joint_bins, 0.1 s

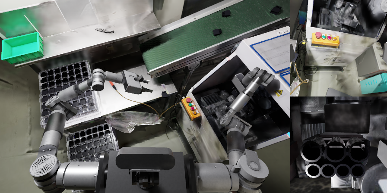R joints 151 -70 -64 -64 -23 115 28, 552 -652 241, 7 -18 -98, -94 -34 -1, 74. L joints -151 -73 153 -106 -75 56 -14, 480 -6 454, 6 -85 -53, -90 -28 34, 80. Camera 10 -6 1275, 44 2 -90, 1 -100 -2

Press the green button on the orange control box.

130 128 127 126 128 132 127 236 128 128 128 128 128 128 128 255
